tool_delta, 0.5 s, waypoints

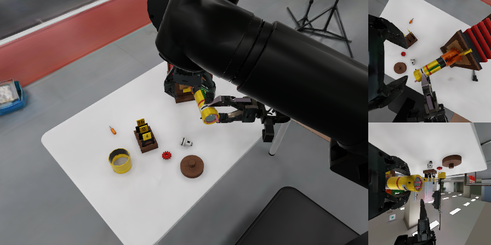R 82 678 611, -100 3 2, -3 -100 -2, 54. L 17 610 575, 2 100 9, 97 0 -26, 90. Camera 789, 0 77 63, 100 0 0

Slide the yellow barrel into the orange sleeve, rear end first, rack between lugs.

R486500504499499501459 L500501500500500500500
